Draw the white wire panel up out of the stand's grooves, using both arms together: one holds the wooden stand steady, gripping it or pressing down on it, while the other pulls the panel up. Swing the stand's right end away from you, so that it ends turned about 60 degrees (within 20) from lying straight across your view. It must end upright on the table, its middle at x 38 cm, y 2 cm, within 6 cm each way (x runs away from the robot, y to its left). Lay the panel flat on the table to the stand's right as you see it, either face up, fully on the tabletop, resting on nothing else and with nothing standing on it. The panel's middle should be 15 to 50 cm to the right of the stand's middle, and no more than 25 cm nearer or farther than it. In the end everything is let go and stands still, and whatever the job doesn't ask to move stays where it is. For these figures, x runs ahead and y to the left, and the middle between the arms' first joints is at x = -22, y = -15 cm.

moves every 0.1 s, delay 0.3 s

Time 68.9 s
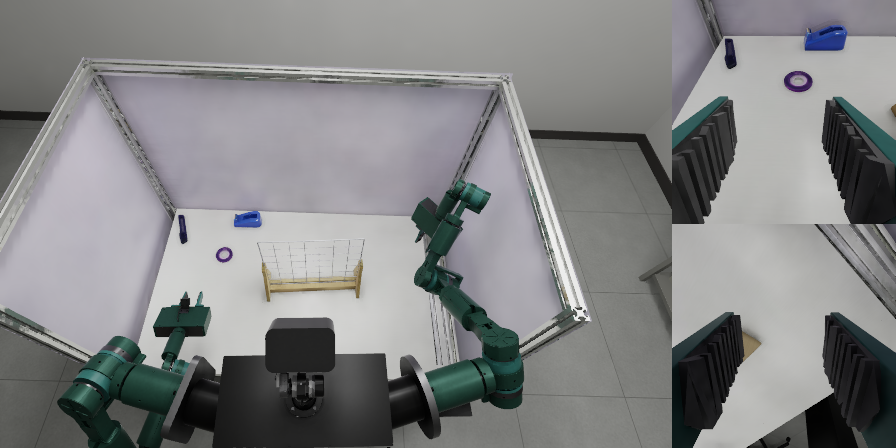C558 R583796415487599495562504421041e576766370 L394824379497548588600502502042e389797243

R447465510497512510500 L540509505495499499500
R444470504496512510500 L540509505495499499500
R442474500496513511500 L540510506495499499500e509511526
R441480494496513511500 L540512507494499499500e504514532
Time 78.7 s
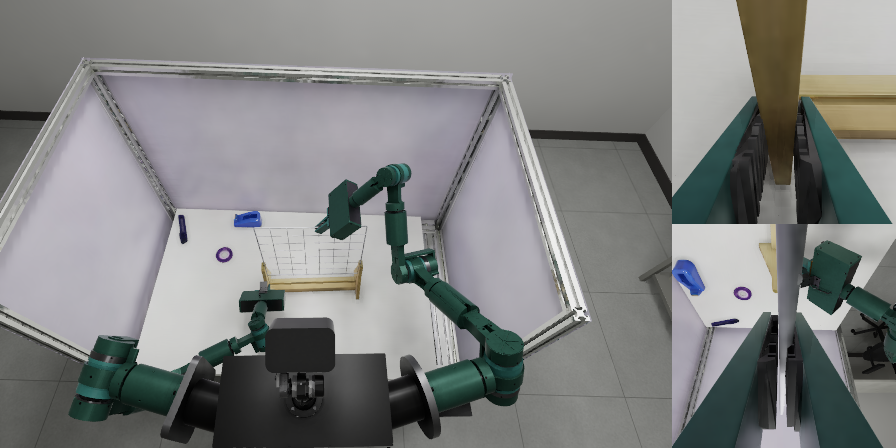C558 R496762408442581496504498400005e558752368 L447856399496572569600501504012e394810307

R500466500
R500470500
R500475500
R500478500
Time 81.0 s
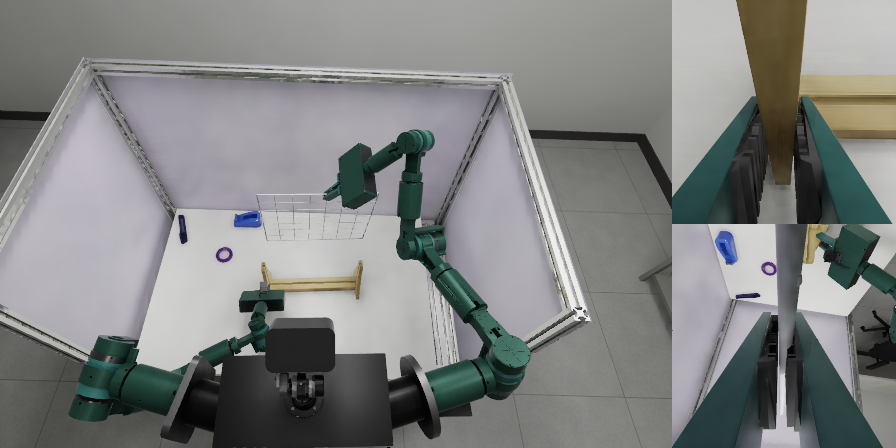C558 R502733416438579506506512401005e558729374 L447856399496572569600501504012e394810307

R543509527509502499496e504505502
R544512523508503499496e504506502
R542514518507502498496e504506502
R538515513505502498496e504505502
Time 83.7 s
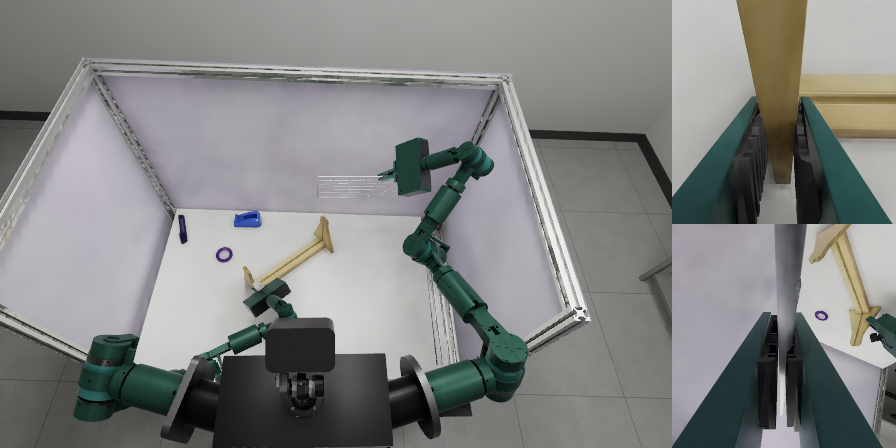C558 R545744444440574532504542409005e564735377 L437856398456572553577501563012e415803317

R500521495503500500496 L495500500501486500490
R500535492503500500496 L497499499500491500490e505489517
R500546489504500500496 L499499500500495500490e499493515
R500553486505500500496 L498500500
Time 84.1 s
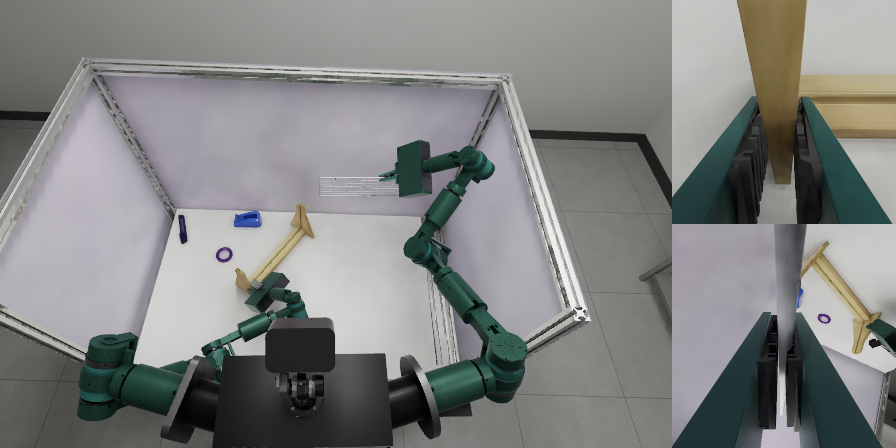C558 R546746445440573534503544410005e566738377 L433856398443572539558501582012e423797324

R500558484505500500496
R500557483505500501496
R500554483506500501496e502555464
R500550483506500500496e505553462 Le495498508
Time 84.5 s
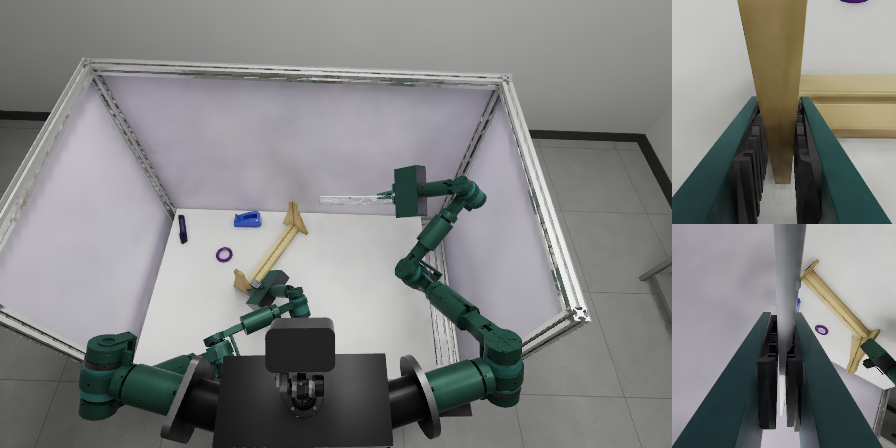C558 R546767439440570540503551414005e562760368 L432856397439572534550501587012e424794329

R501548482507500500496 Le494498509
R500547481507500500496
R499547480507500500496
R500545480508500500496e512540447
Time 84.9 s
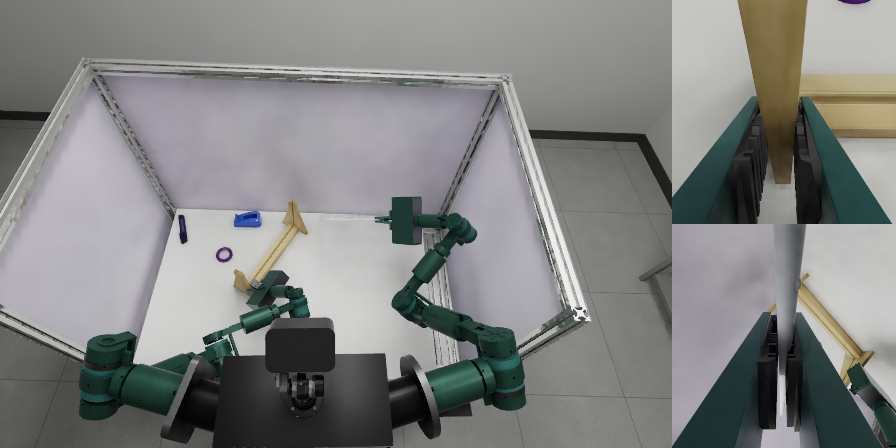C558 R547787433440566545503558419005e561780354 L432856397439572534549501587012e423794330

R500543480508500501496e519539444
R501538480509500500496 Le494497509
R501535480509500500496 Le494497510
R500533480509500501496e517520446
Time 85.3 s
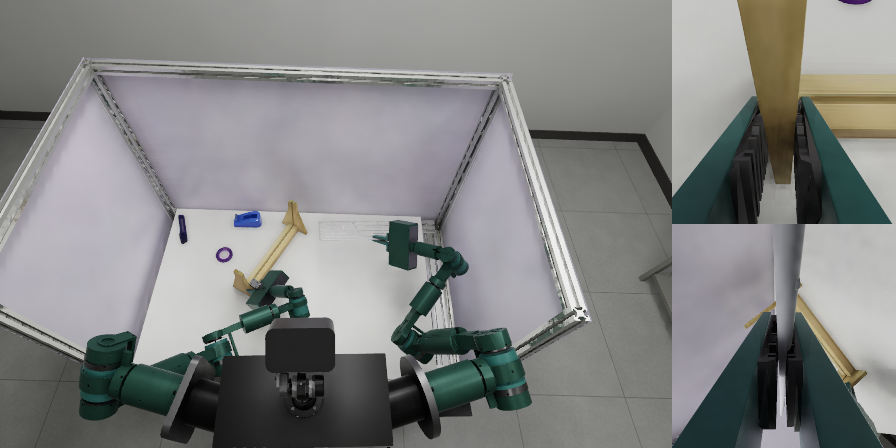C558 R546808424439558554502569428005e562797331 L432856397439572534549501587012e423794331

R501533480509500501496e523519445
R501531481509499500496
R501528483508501500496
R501527484509501501496e521507459 Le495497509
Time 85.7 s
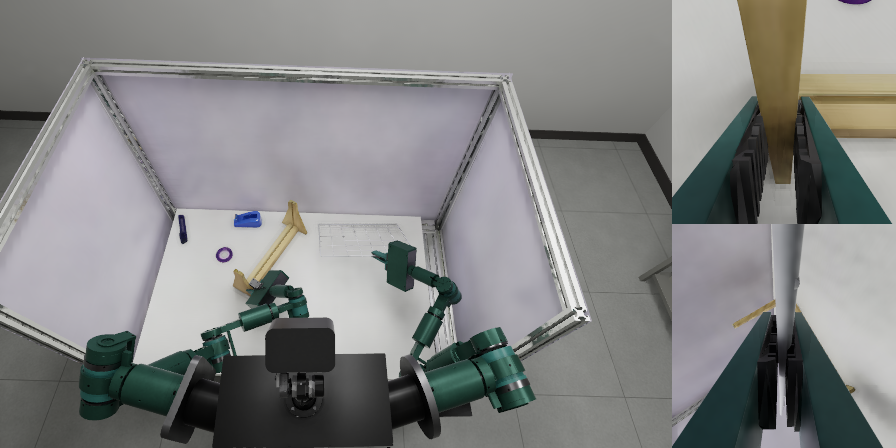C558 R547822416439549562502580440005e567806309 L432856397439572534549501587012e421793333

R500526485509500501496e529507462 Le495497509
R501528485509500500496
R501529487509501501496
R500528488508500501496e516501482
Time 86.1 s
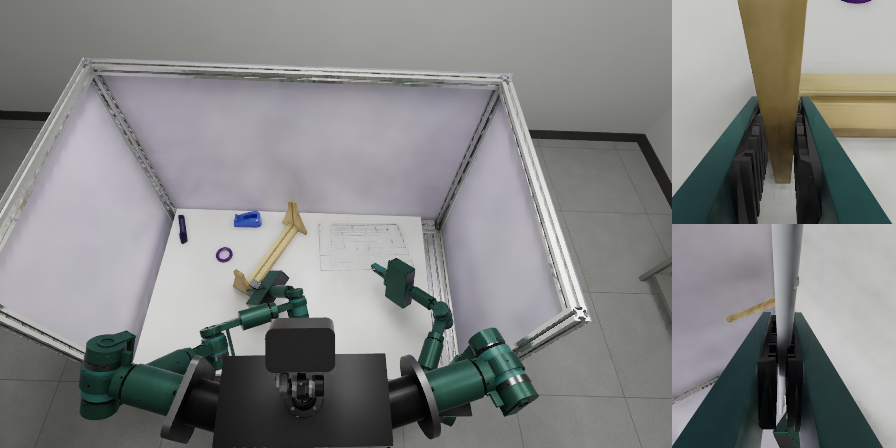C558 R547834409439538569502588453005e574810291 L432856397439572533549501587012e420793334

R501526490508500501496e518502488
R502523492507501501496 Le496497508
R500519493506500502496 Le496496509
R500513496504500501496
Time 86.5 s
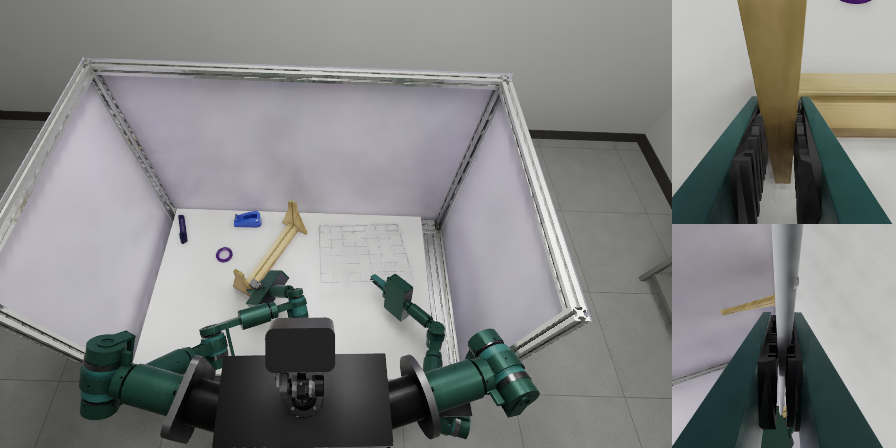C558 R547845404439528574502594467005e580810282 L432856397439572533549501587012e420793335

R501509498502500501496e508501500
R500504499e509501499
hold
hold
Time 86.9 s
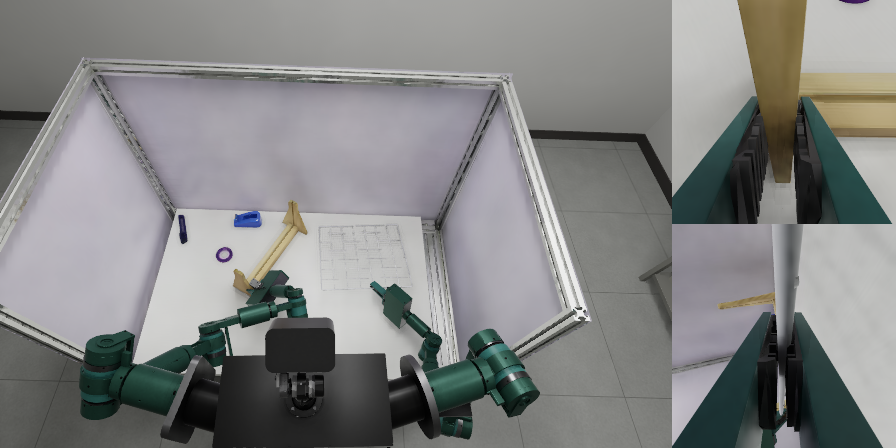C558 R548853402438521576502597475005e581810281 L432856397439572534550501587012e419792337

hold
hold
hold
R500502500497501500540 L500500500500500500539
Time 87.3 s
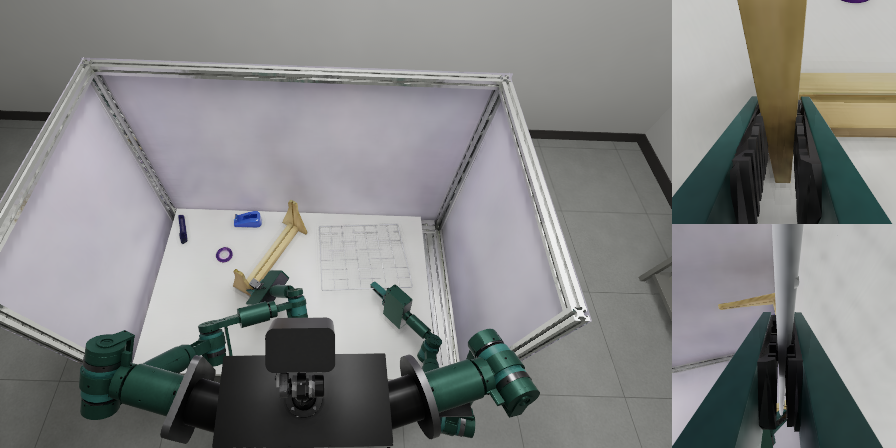C558 R548853402438520576502597476005e583811281 L432856397439572534549501587012e419792337

R500503500495501500540 L500500500500500500539
R500504500495500499540 L500500500499501500531
R500505500495499499540e515502499 L500500500499500500520
R500505501495499499540e517502500 L502498498500500501509
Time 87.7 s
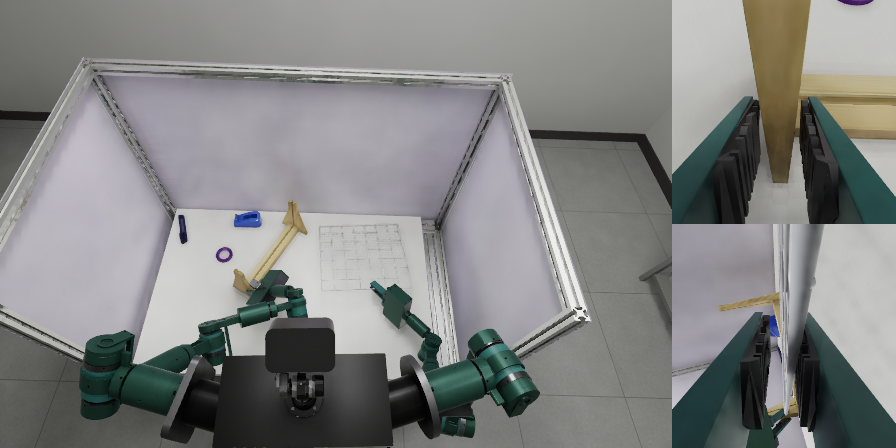C558 R548854402439522576500596472018e584811281 L432856397439572534548500588025e419792337

R501506501494500499533 L505494497e500496506
R500506502494500499522 L510489495e502494508
R500506503495499498510 L512484494
R500506503495499498500 L515481490
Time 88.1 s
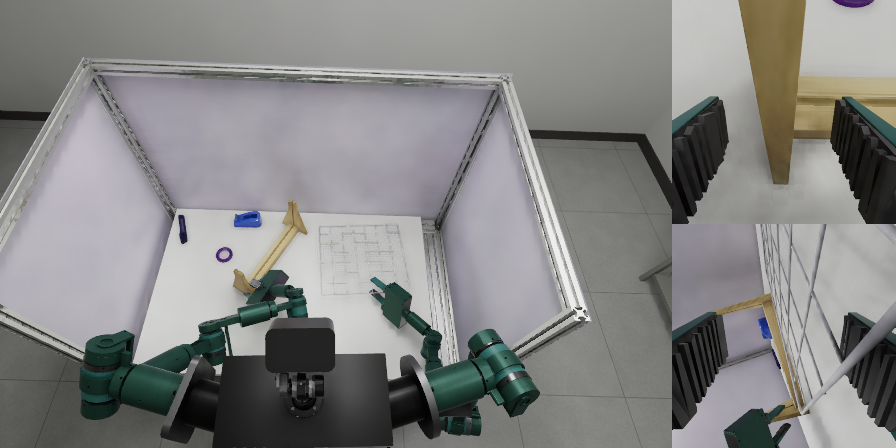C558 R548855402439528574500594465058e588811280 L432855397439572534549500587051e419792337

R500505504495500499500 L517479487
R500502497 L515479483
R501500490e506499491 L512479480
R500501485e505498486 L507483480e500499502
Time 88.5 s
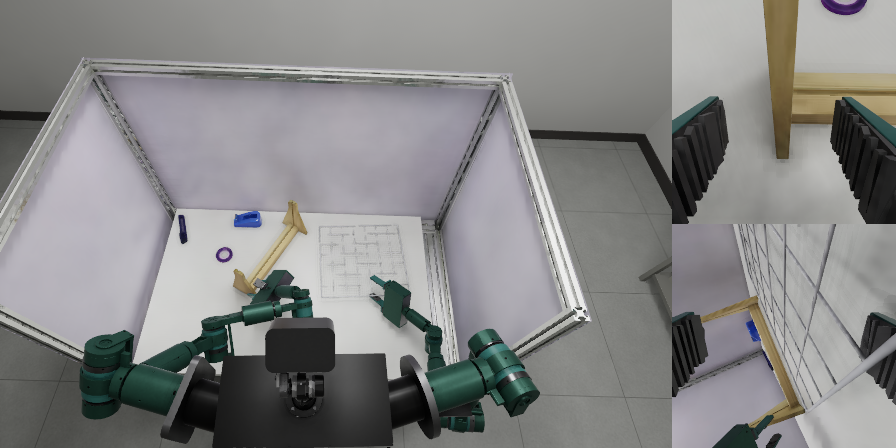C558 R547859403439536570501589455080e591812282 L438848394438571534549500587051e422789339

R500501483 L504487480e497500502
R499497480 L501492485
R497493478 L500495491
R496485479 L500498496
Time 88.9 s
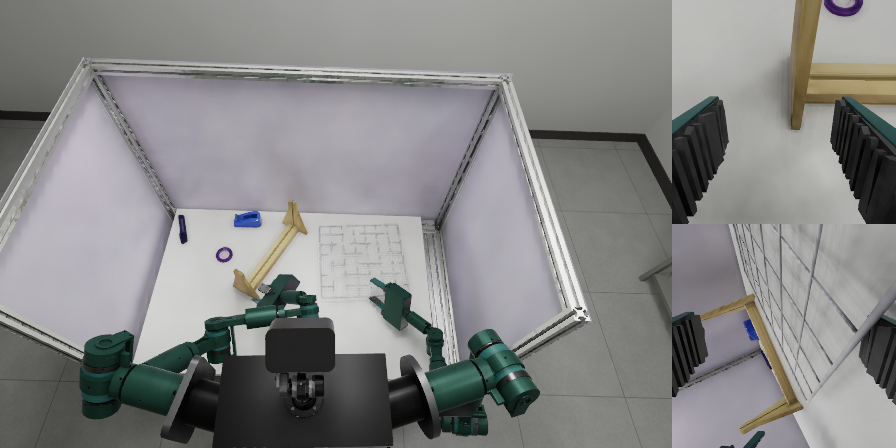C558 R548859399439537570501589454080e592811278 L443840385439572534549500587051e424788338

R496477480
R495474483
R495473487e507495484 Le497496508
R496480493e509497491 Le496495510
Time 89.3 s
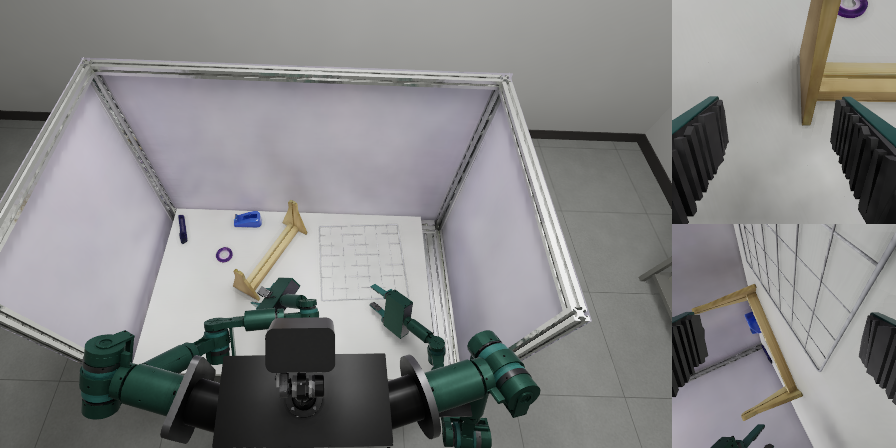C558 R547853390439537570501589454080e592809269 L443838382439571534549500587051e423789338

R497488496
R499494498
hold
hold
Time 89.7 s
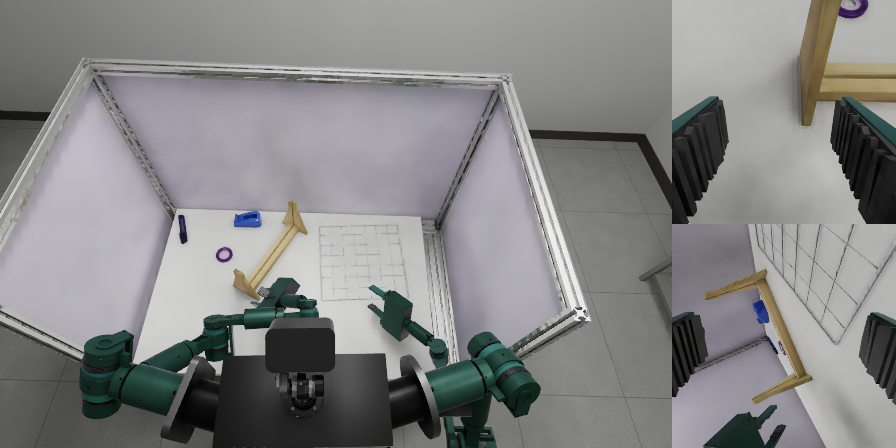C558 R544843386439537570501589454080e593807263 L443838382439571534549500587051e423788340

hold
hold
hold
hold
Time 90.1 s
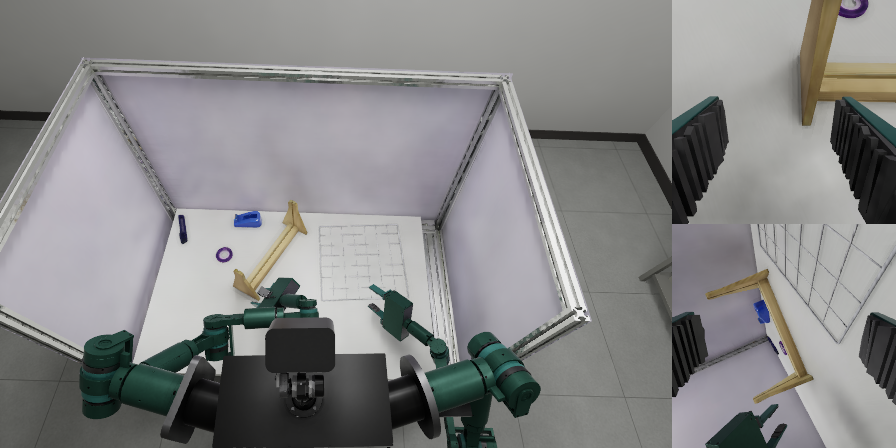C558 R544842385439537570501589454080e593806263 L443838382439571534549500587051e423788340

hold
hold
hold
hold
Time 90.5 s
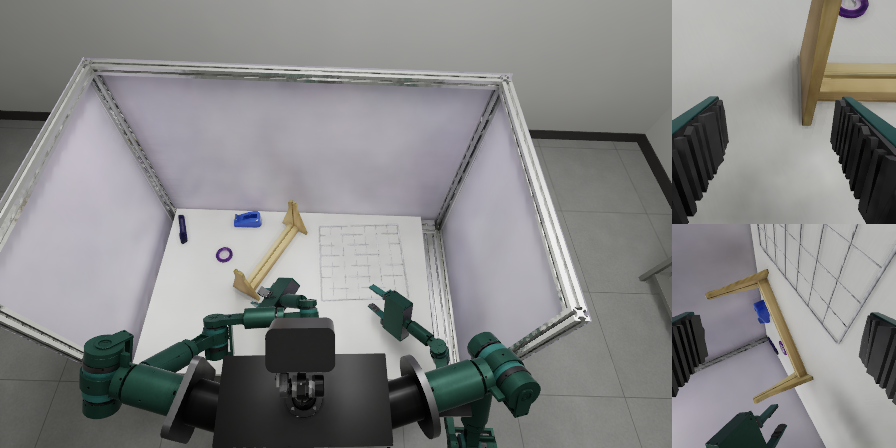C558 R544842385439537570501589454080e593806263 L443838382439571534549500587051e423788340

hold
hold
hold
hold
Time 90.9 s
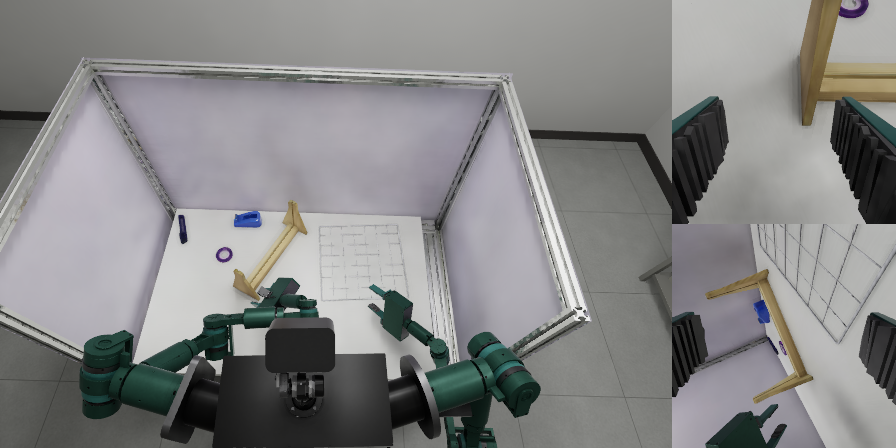C558 R544842385439537570501589454080e593806263 L443838382439571534549500587051e423788340

hold
hold
hold
hold
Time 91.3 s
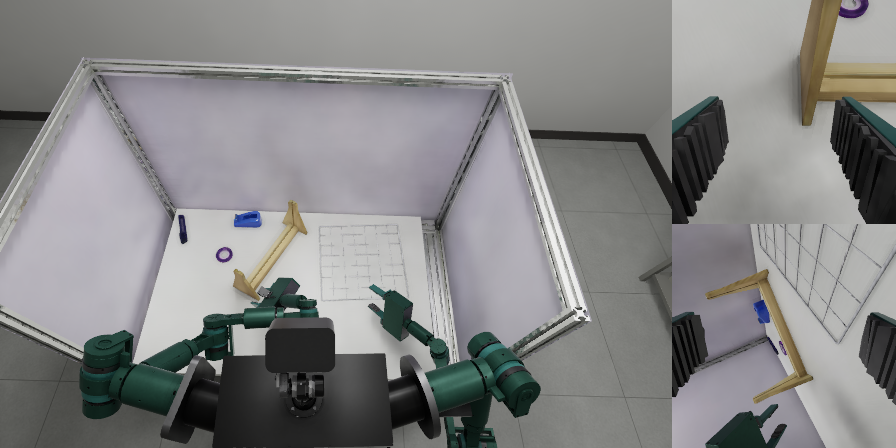C558 R544842385439537570501589454080e593806263 L443838382439571534549500587051e423788340

done
